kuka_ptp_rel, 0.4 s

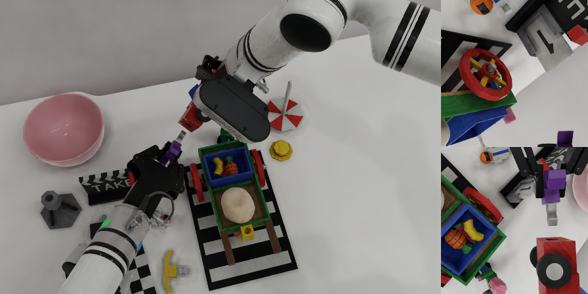R joints 76 98 -126 -52 63 62 -85, 521 -26 203, 41 22 -89, 61 66 44, 30. L joints -3 -110 125 86 -24 -4 -152, 439 65 172, 79 -51 -34, 62 65 44, 14. Camera 111 68 804, 45 -11 -89, -25 -97 0

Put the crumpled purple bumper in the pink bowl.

R: PTP_REL {A1 -0.01, A2 -0.15, A3 0.19, A4 0.50, A5 0.31, A6 -0.09, A7 -0.71}
R: GRIP(0.0)
L: PTP_REL {A1 1.40, A2 1.45, A3 0.98, A4 0.79, A5 -0.44, A6 1.26, A7 -0.01}
L: GRIP(0.0)
